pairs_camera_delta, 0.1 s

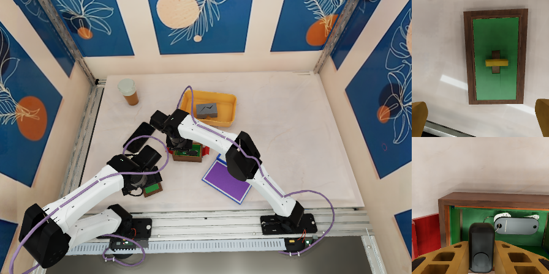R -101 44 1012, 0 34 94, 100 6 -2, 20. L -239 173 923, -9 30 95, 92 -34 19, 91. Camera 961, -2 -51 -86

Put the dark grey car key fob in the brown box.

R: position x=+3 y=+1 z=+1 rotation rx=+0.6 ry=+1.7 rz=-0.2 grip=-4 | L: position x=+0 y=+0 z=+0 rotation rx=+0.0 ry=+0.0 rz=+0.1 grip=+1
